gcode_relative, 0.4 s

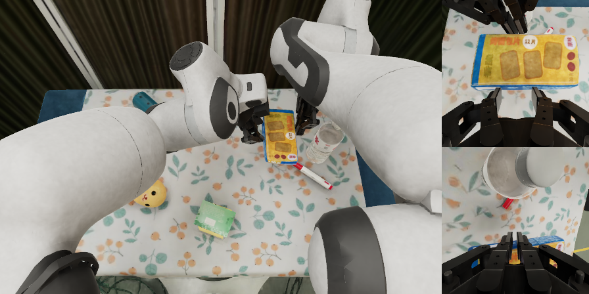R 548 -234 173, -35 10 -93, -94 -3 35, 8. L 546 -125 169, 0 -48 -88, -100 -2 1, 42. Camera 188 -31 876, 40 0 -92, 0 -100 0

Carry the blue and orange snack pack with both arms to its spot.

T1 G91 G1 X-104.2 Y-13.4 Z-22.0 A0.0 B0.0 C0.0 S7.7
T2 G91 G1 X-104.8 Y-12.9 Z-21.9
